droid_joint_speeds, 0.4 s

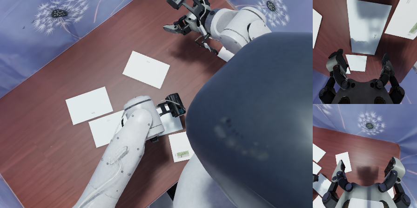R joints -89 -78 92 -126 -78 -4 63, 457 -238 195, 80 13 -59, 18 -98 3, 121. L joints 47 -68 -19 -104 53 -39 -87, 275 38 46, 3 -6 -100, -95 32 -5, 103. Camera 171 98 1064, 13 -12 -98, -67 -74 0

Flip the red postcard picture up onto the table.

[0.00, 0.00, 0.00, 0.00, 0.00, 0.00, 0.00, 0.00, -0.30, -0.09, 0.32, 0.18, -0.22, -0.09, 0.03, 0.15]
